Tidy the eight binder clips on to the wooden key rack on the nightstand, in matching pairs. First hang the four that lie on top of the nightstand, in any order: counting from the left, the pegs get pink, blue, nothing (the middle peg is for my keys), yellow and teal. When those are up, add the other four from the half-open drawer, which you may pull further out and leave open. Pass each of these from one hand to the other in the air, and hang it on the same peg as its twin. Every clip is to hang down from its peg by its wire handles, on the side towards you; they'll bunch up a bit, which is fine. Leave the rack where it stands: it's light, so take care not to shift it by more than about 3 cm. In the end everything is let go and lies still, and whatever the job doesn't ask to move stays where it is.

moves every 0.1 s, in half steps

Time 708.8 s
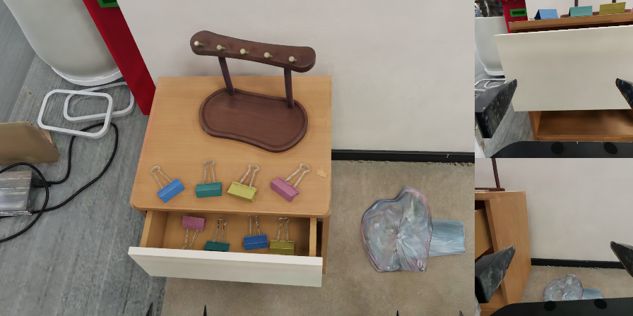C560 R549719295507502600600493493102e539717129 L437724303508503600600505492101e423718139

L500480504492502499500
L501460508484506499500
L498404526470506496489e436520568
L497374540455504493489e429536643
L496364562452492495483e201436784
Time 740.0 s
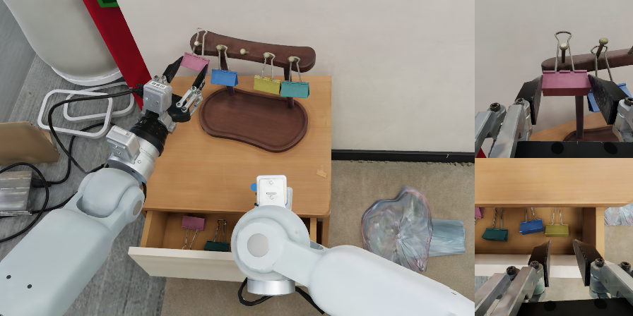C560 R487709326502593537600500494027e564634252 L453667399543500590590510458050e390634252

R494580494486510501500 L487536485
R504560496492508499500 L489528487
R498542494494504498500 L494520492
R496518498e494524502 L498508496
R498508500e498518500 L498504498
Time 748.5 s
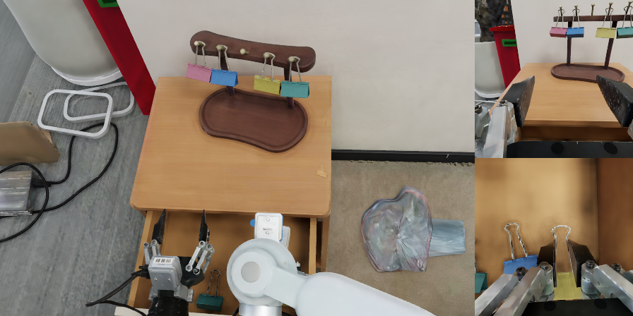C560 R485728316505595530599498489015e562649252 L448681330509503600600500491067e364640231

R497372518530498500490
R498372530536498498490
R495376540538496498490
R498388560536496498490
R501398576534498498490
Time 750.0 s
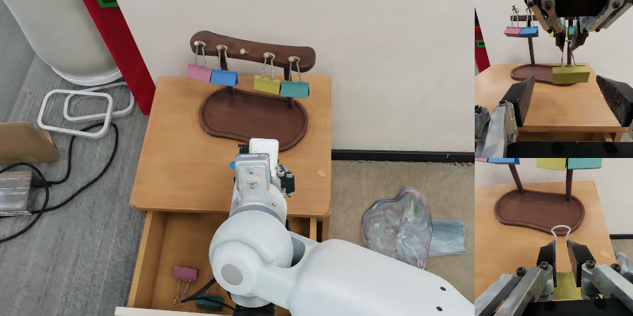C560 R485679351506563578600499492015e561627252 L482683331509502600600501491067e389652251

Re496484498 L516506503
R500494502 L508502499
hold
hold
hold
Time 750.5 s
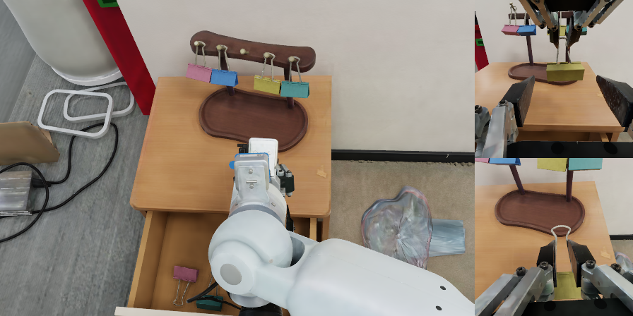C560 R485678351506562578600499493015e561625252 L483684331509503600600500491067e391655251

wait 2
L503502516498498500500
L504502530
L505500544500498498500
L503500552498498498500e508524499
L503500542e506528498
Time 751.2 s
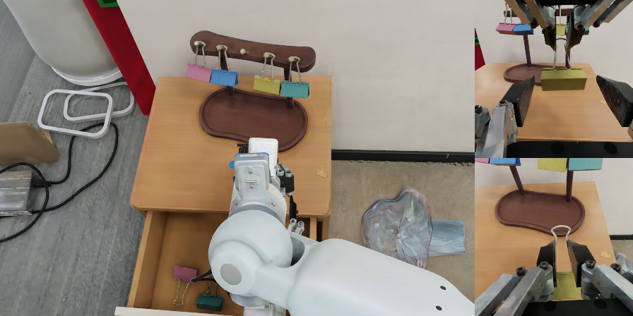C560 R485678352506562578600499493015e561625252 L485684339508504600600500492067e393657252

L498504528498496496500
L501504514500498498468
L502500506500500500468
L500500502500500500477
L500500500500500500487
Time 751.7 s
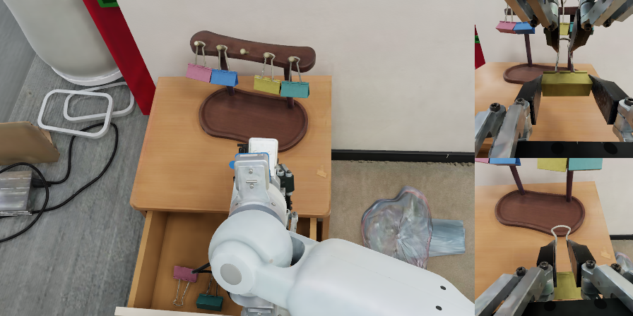C560 R485678352506562578600499493015e561625252 L485684342506504600600499494050e394659252

L500500500500500500487
L500500500500500500487
R500500500500500500514
R500500500500500500512
R500488496500500500510
R499478490
R530464474494496500500
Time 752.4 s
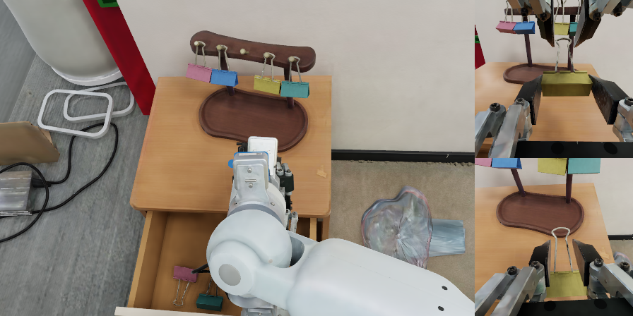C560 R485676351506562578600500492026e561624251 L485684342506504600600499494050e394659252

R562460462488492499500 Le496516494
R591470448482488499500 L499490518504506500490e485512489
R592490432478484499500 L496482536506512502490
R575516413476484500500 L483458573514518503490
R550534399476482500500 L484438597520526505490
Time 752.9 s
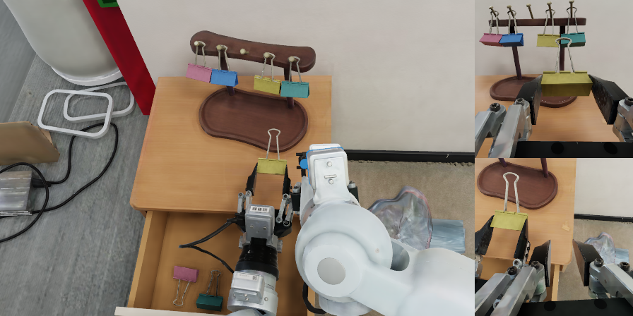C560 R505673336499575566600499502026e583620240 L486681349517500599599500483050e390659250

R526542398478482499500 L473432614522526505490
R522540410482486499500 L473432614522526505490e479496489
R512528437488490499500 L477432610520520505490e500504500
R509520459492492499500e519484479 L479436606514514503490
R505510480e507478486 L495444586508508501490
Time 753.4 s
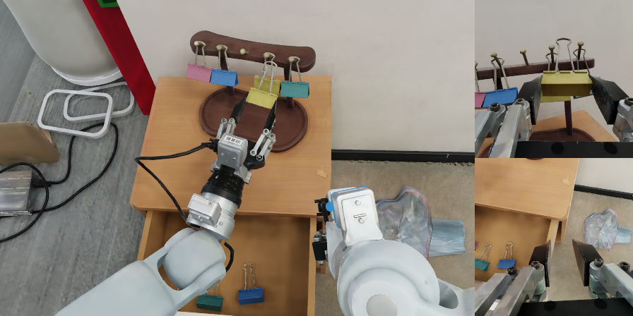C560 R509682317492584554599500514026e594620232 L484664377540484590592509461050e388656249

R506502494 L499446574506502500490
L503464548
L500478530
L497488514
Re500490496 L502494504e502508500
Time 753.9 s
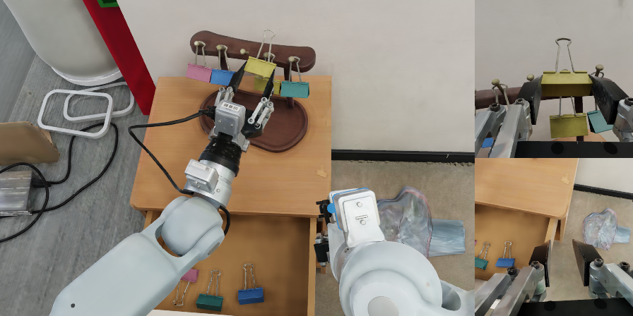C560 R509682317493584554599499515026e594618231 L485657386540483590591509461050e393654253

Re500490496 Le500510498
hold
hold
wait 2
L500508502498504500490
L498516502498508500490
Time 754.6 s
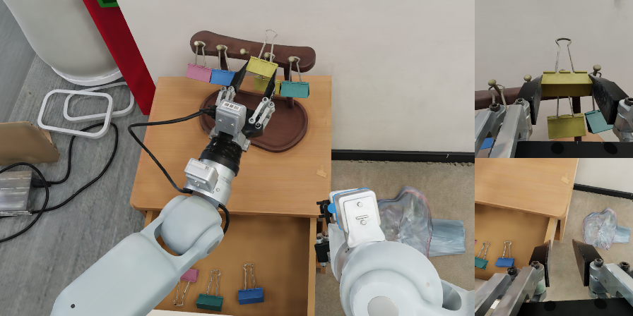C560 R510682317493584554599499515026e594617231 L486658385542483589591509459050e393655252

L497524510
L495528520
L501532508
L492536497
L485536487
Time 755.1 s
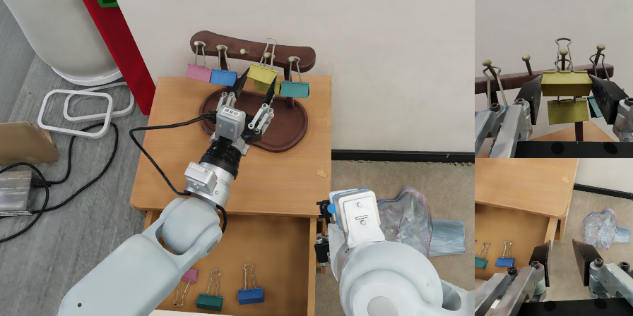C560 R510682317493584553599499515026e594617231 L485665387544483588590509457050e395658252

L485532481
L491522483
L497516488
L498508494
L498502496
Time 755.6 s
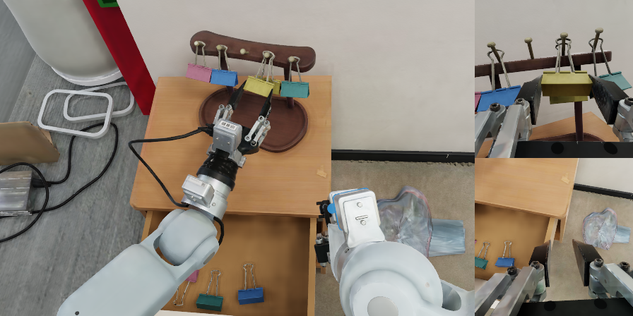C560 R510682317493584553599499515026e594617231 L483669384544483588590509457050e393660251

hold
hold
hold
hold
L500500500500500500519
L500500500500500500519
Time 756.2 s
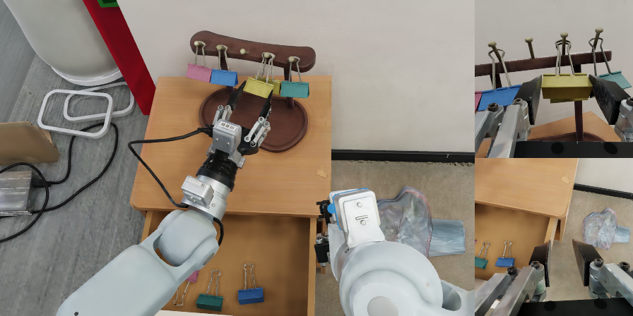C560 R510682317493584553599499515026e594617231 L483669384544483588590509457057e391659250

L495500490500500500515
L491500479500500500505
L477502453
L468504432
R484514499496502500500e485490511 L449514417494494500500
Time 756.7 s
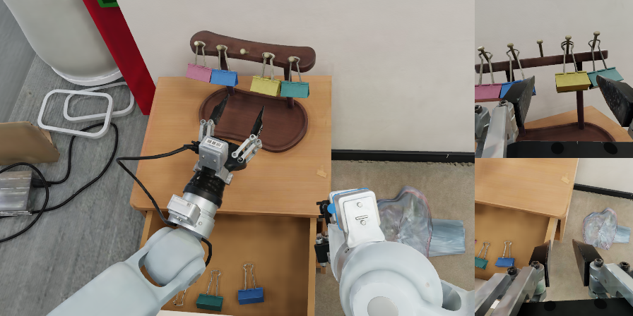C560 R509683317493584553599500514026e592617232 L475669375541484590591509459067e382659245

R468528500494502500500e469492524 L436518410490488499500
R440554504490502499500 L432522406488486497500e426508433
R420574505486504497500 L430526408488484497500e431512430
R406590502482504497500 L426526409488482497500
R408588506482506497500e404554566 L424522409488482497500
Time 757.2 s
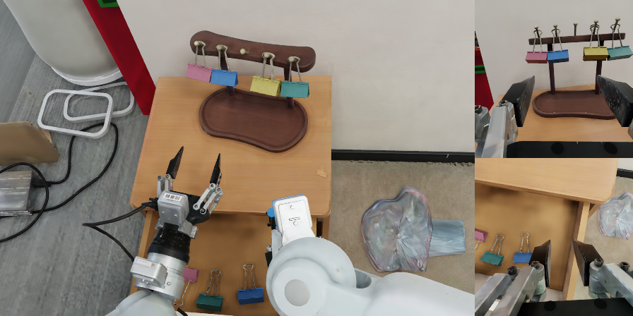C560 R492696316494589545599500513026e578618243 L456675356527492596596505473067e366658230

R420592507484506497500e409570556 L424522411488482497500
R420596505482506499500 L424526411486482497500
R436602506484506499500 L433526418488484499500
R446604505486504497500e428586527 L441522428490486499500e466496438
R464600504486504497500e445590518 L463516448492492499500e477502455
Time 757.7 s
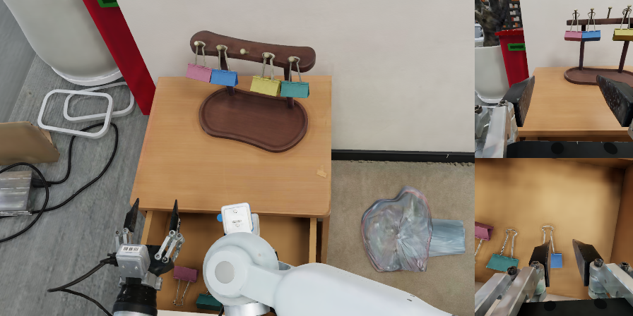C560 R472721317498595532599499510026e556636254 L435680334510501599599501490067e354655213

R466590500486504501500 L476508467494494498500
R484560505492504501500 L489502487
R492540503494504498500 L498502496
R500520502e492526499
R502510500e500522498
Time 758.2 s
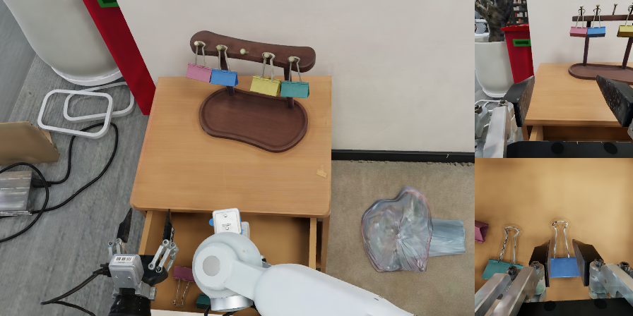C560 R468733317499596526600499508026e548646255 L433681332508503600600500492067e353655210

R502504502
R504500504
R506500504
R504502502
R504502502
R504502502
R504502502
R504502502
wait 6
R500514504
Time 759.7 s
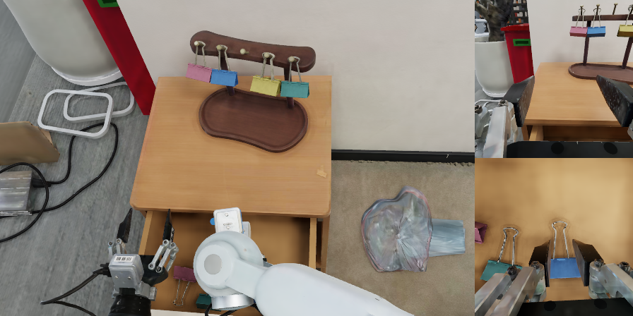C560 R469733318499597526600499507026e548648255 L433681332508503600600500492067e353655210

R500528506
R498542504
R494546502
R496536498e496530496
R498522496e500524496
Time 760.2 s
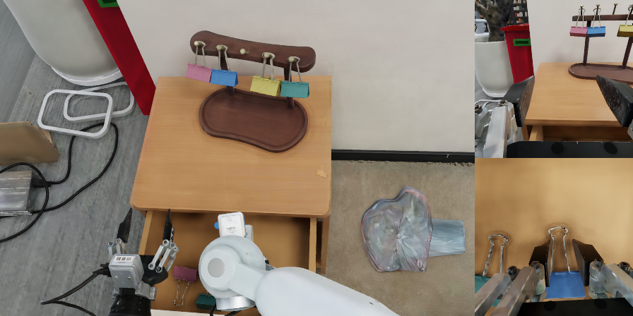C560 R469742319499596526600499507026e547652255 L433681332508503600600500492067e353655210

R494510496500500502474
R498502500500500502474
R498500498500500500484
R498500498500500500486
R496484496500500500486
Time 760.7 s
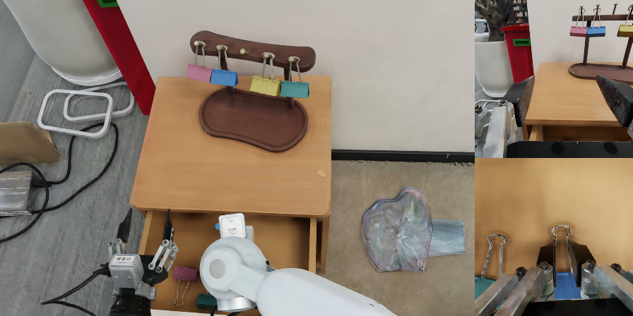C560 R469742319499596526600499507015e547653255 L433681332508503600600500492067e353655210

R496468496500500500486
R496430502504500502490
R500402506508500501490
R503380514520502501490
R505374516530506502490
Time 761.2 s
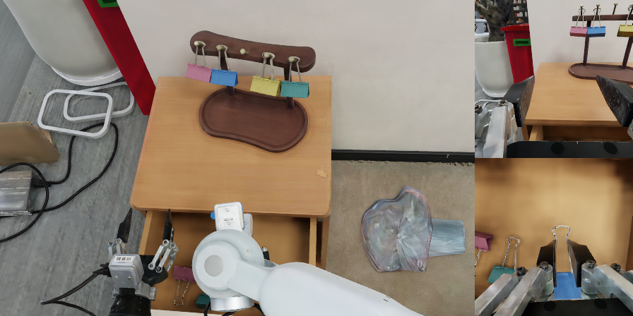C560 R470725320500595532600498505015e551646255 L433681332508503600600500492067e353655210

R512374523536506502490
R516378533536504500490
R523388551536506500490
R528396566536506502490
R535408576534506502490 L524500498
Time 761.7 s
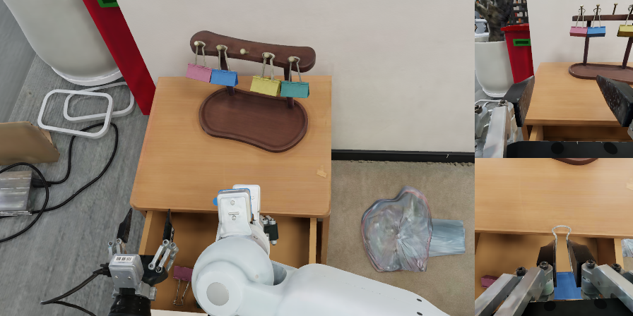C560 R476697332503580560600498498015e559635253 L433681332508503600600500492067e353655210

R537416584532506500490e514458493 L548502499
R535430578528506500490e508462494 L600504498
R535436574526508500490 L632506498
R525456550518506499490 L654508498
R514472531510502499490 L648506501e608582583
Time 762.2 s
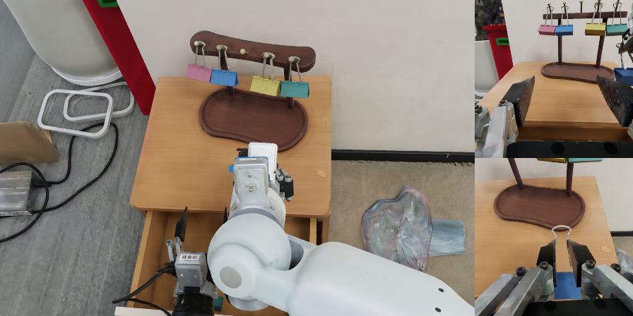C560 R485680350506563577600499492015e561628252 L461682331508503600600501492067e369666230

R505486514 L634506499e604582562
R502494506 L614510501
L576506501
L548500501
Re496484498 L520500503e520526499
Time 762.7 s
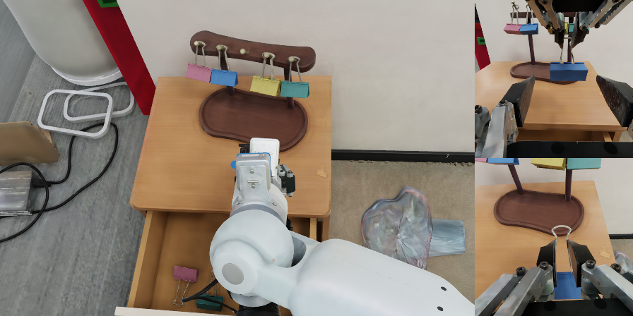C560 R485679352506563578600500492015e561627252 L483683331508503600600501492067e388678240

Re496484498 L508498501e508522494
R498496500
R496498498
R496498498
R496498498
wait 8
L503504514504502500500
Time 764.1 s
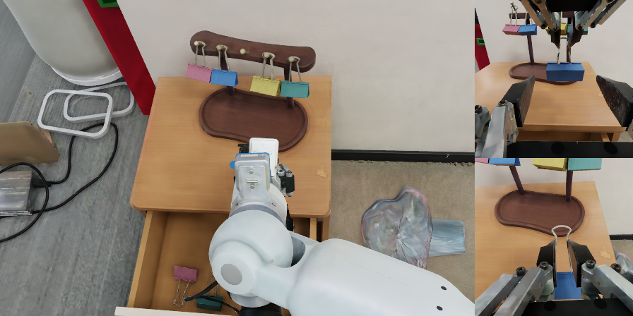C560 R485678351506562578600500492015e561626252 L484683332509503600600500491067e389681240

L506506530508504499500
L503512546506502502500
L503510552504500502500e514514501
L501500542e514514499
L498504528
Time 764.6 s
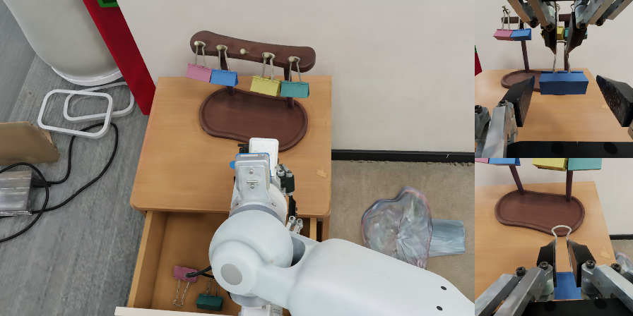C560 R485678351506562578600500492015e561626252 L485684341511498599599501489067e391682240

L499502514500500500468
L498502506500500500468
L498498502500500498477
L500498502500500498487
L498498502500500500487
L498498502500500500487
R498500500500500500514 L500498502
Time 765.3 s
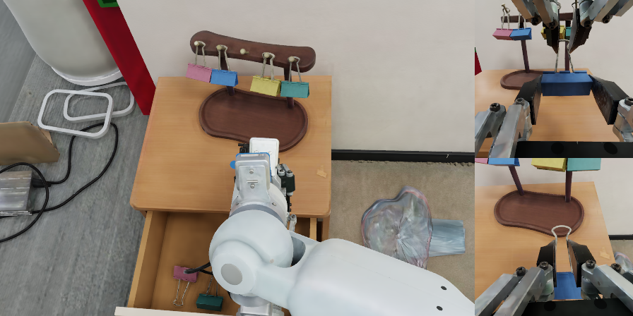C560 R485678352506562578600499492016e562625252 L485685342511498599599501489050e391682240

R500500500500500500512
R500488494500500500510
R503474490
R533462478498476498500
R564458468494452496500
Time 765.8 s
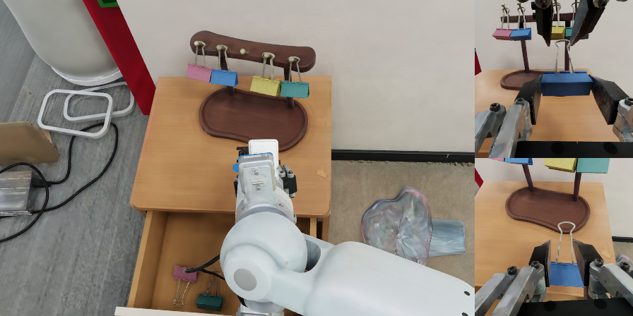C560 R484675348499564577600499501026e566623250 L485684342511498599599501489050e391682240

R596470462494440494500 L491492515502502498490
R585484452494430492500 L480486531504504496490
R574510437490428493495 L454470565506504496490
R564522432490430493495e571436411 L441460588508506494490
R549534419489426491490e544438431 L428450603511506491490e473486490
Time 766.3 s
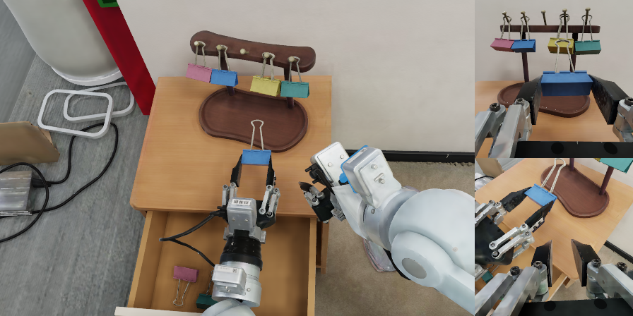C560 R499672336459569561582497558022e597618229 L480679353516495599599497483050e387678239

R554546410487420487492e531456448 L428452603511508491490e481492491
R555548412487424489489e516468467 L426458601510506493490
R551550413487426489493e501474484 L426458603510506493490
R546538439489448491500 L444450600510504493490
R534524470494472492500 L454450599506502496490
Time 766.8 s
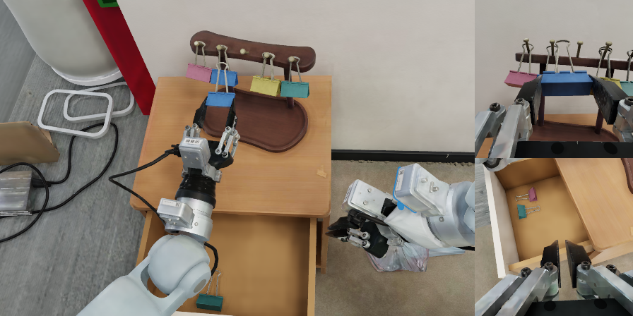C560 R506681316439576524537500593009e599611223 L466668378524485596596492475050e385675240

R514508495500490498500 L481450581
R508502503 L488454569504498498490e542494529
R508502505e490478499 L501470544e535502520
R508504505e488474499 L500486526
R508504507 L495494512
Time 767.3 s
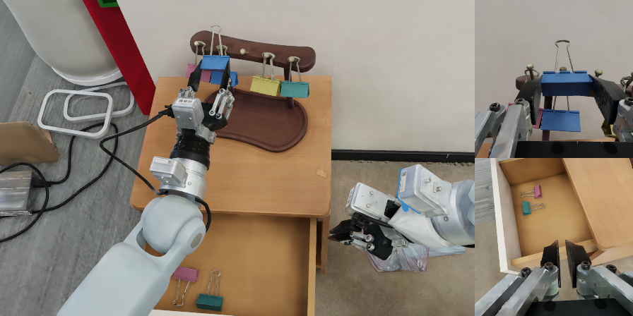C560 R507682315438576520532500595009e598607223 L465659392525482595596491474050e393673246

R508502507 L500496504
R506500506
R506500506
R504500506
R504500506
R506500506
R506500506
R504500506 L502508506
R504502506 L505514510500502502490
R506502506 L505524516
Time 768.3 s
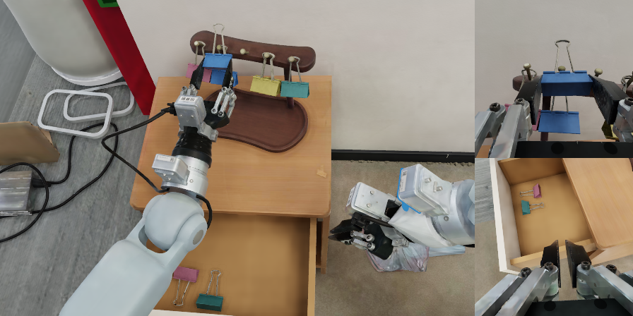C560 R507682315438576521532500595009e597607223 L466660394526482595596492473050e395673247

R506502506 L503528518
R506502506 L502534506
R506502506 L500538494500502502490
R506502506 L495538484
R504500504 L491534479
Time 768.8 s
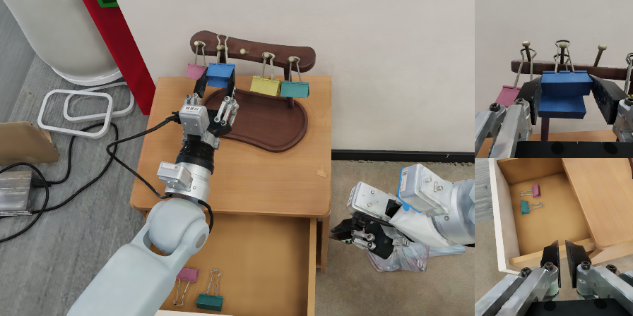C560 R508682315439576521532500595009e597607223 L466667394527482595596493472050e396675247

L497524480
L503516486
L502510494
L500506498
L498506498
L498506498
L498506498
L500504500
L500504500
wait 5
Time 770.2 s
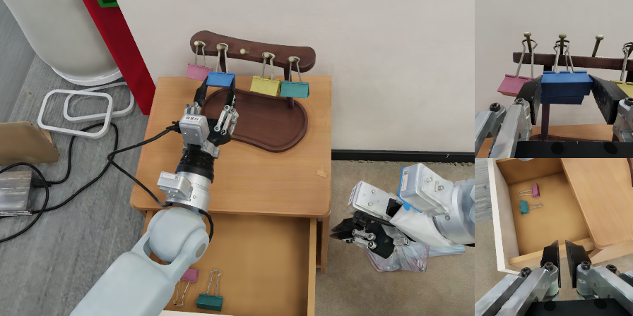C560 R508682316439576521533500595009e597607223 L465670391527481595596493472050e394677245

L500502498500500500519
L500502498500500500519
R482512503 L497500486500500500515
R464522504e479494519 L492496476500500498505
R426546503e462502540 L482496445500500500500
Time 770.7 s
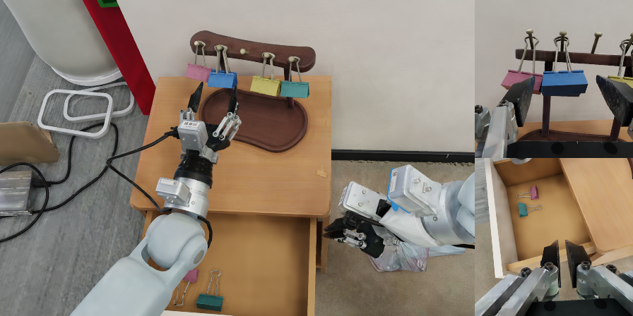C560 R504684317439576523534499594009e594607226 L464671387526482595596493472067e390677242

R402564504 L477498419498500500500
R386574501 L461502396488496503500
R384572501 L454506383480494505500
R388572505 L448500375478492507500e413488419
R392572507 L448502375477492510500e423486419
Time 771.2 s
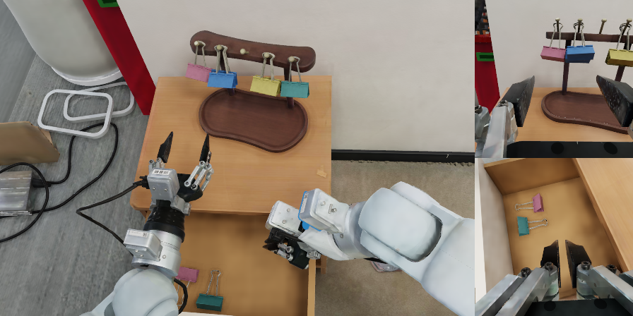C560 R477702319439576522533499594009e580613240 L449676362519500598598495481067e370674226

R402580506 L448504375474492508500
R410586506 L442500377474490508500
R424594507 L451498389478492507500
R432598504 L458498402482494507500
R450592503 L472498434488496505500
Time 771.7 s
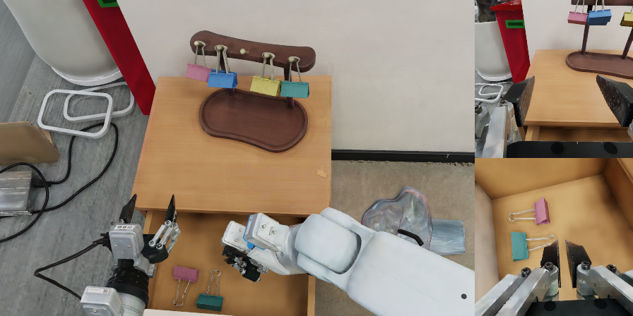C560 R458723320439576522532499595009e566626250 L435679336509522597600499491067e355665210

R462584502e467572520 L483494457492498503500e486492473
R476560504e481558511 L495494480e495502486
R480538501 L498492494
R486514503 L500494500
R492504503 L500494500
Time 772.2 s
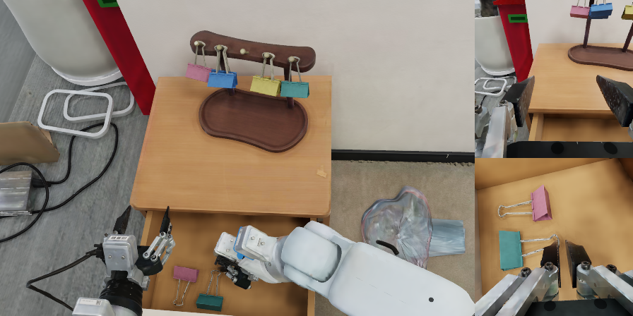C560 R454734321439576521533500595009e561636253 L433679332508525596600500491067e354664206

R494498502 L500494500
R494498500 L498494500
R494500498 L498496500
R496500498
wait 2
R490514499500502500500
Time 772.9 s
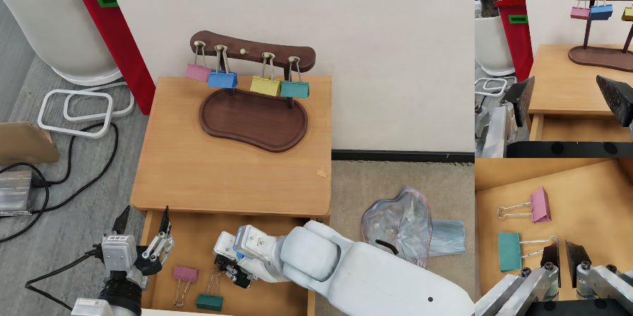C560 R453734321439576522533499594009e561636253 L433679332508525597600500491067e353664206

R484526499
R484538497
R488540501500502500500
R498532502e498536500
R500522500e504532498
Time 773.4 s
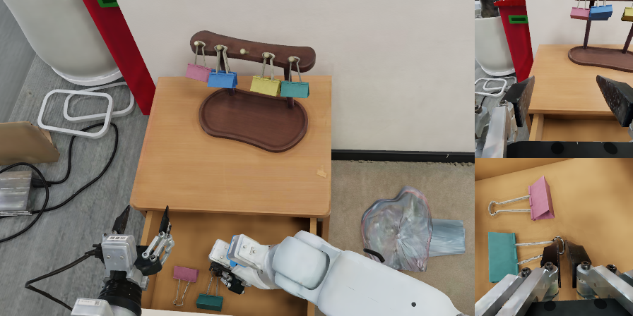C560 R450742321440577523533499594009e558642254 L433678332508525597600500491067e353664206

R500508502498502500491
R502504502498502500491
R504504500
R504504498
R504484500
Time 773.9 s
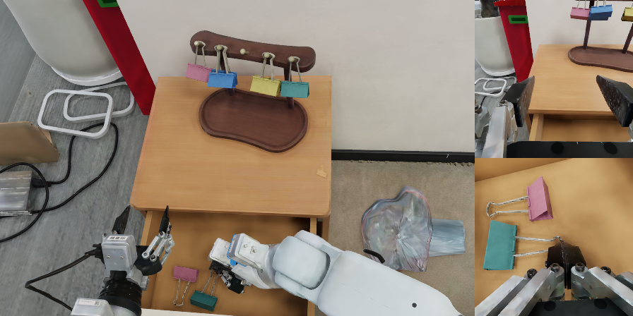C560 R450742321439576522534500594002e559643253 L433678332508525597600500491067e353664206

R504466500
R506422504506498500499e530468492
R508388505512498499499e541452487
R519364513524498498499
R529358514534494496499
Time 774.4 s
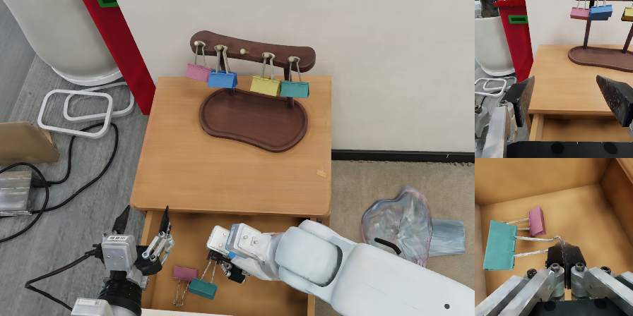C560 R453723323440575529534491594002e566635251 L433678332508525597600500491067e353664206

R546366527536492496499
R553372539536492496499
R564388562534496496499 L524502500
R571400574532496496499 L548502501
R580414585530496496499 L598508500
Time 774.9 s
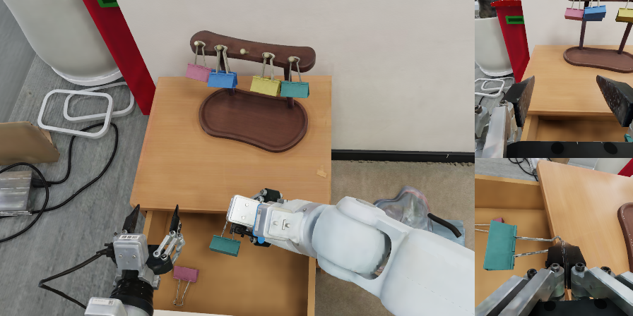C560 R468692336441564548527459587002e578620243 L440678332508524597600500492067e359669212

R586416595530498498499e533492480 L630510500
R580428589526498498499e525502484 L652514498
R567434578522500499499 L648514499e630586586
R545456553516500499499 L634514499e626576566
R532468536510500499499 L616518501
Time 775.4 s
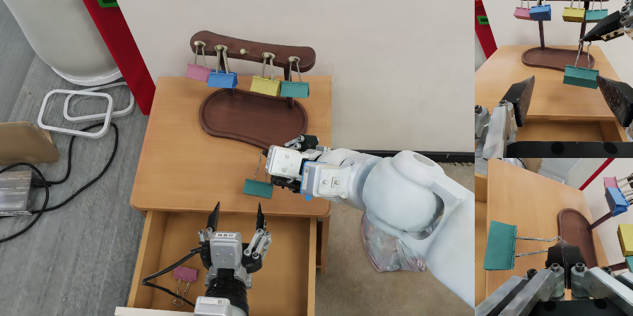C560 R482677353440555558524443578002e583618240 L472680331509524597600499491067e383686231

R519488517 L576514503
R508494507 L550510501
L518506503
L506504502e514510501
Le508508497
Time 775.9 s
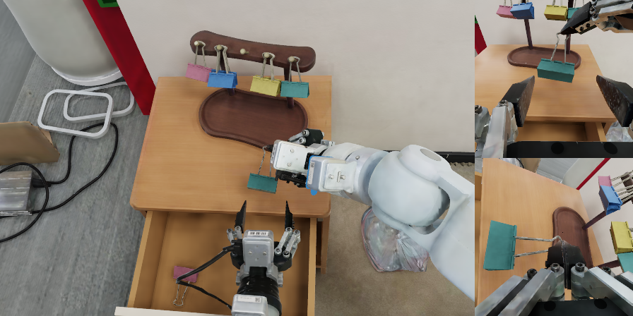C560 R484676355441555559524442578002e583618240 L483681331509524597600500491067e394690236

L502504500
hold
hold
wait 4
L493504514497510510500
L486508531493520518500
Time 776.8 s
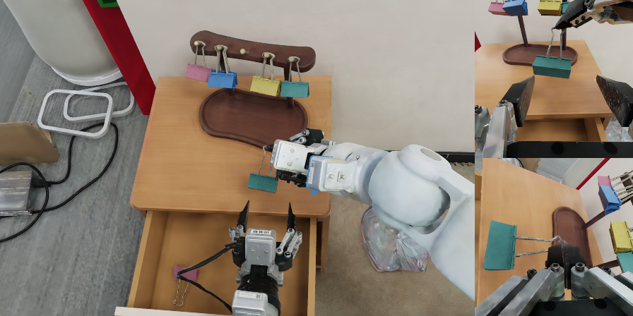C560 R484676355441555559524442578002e583618240 L484683333513527595599504485067e392689236

L479504549497518518500
L487504555499514512500
L495508542498506506500e483458517
L496506530e493464518
L501502514500500502468
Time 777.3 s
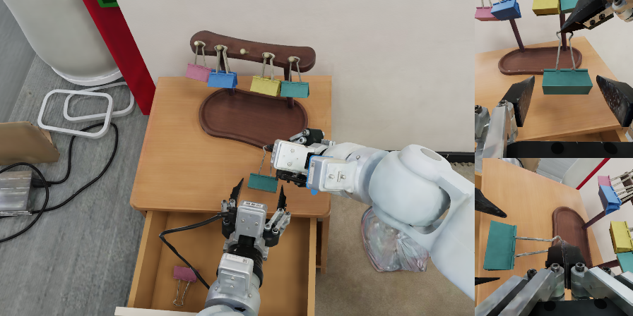C560 R484676355441555559524442578002e583618240 L482684342518530594597511478063e386680238

L500502506500500502468
L502500500500500500477
L500500500500500500487e496488504
L500500500500500500487e494488504
L498498500500500502487
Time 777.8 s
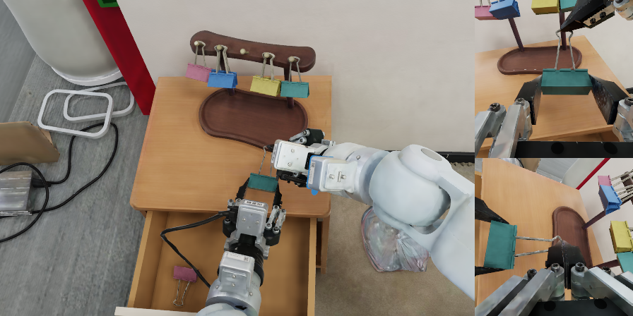C560 R485676355441555559524442578002e583618240 L482685343518530594597511478050e386678239

hold
hold
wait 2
R500500500500500500514
R502500500500500500508
R510494493500500500506
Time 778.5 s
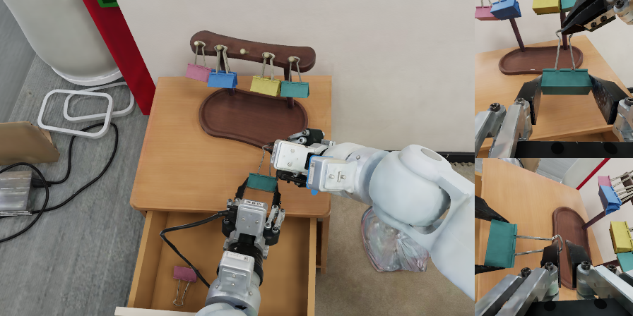C560 R485676355441555559524442578009e584617239 L482685343518530594597511478050e386677240

R515486487
R536474464496500498500 Le492480506
R551466445494498496500 Le492476506
R563482420477492491500
R564508400461488484500
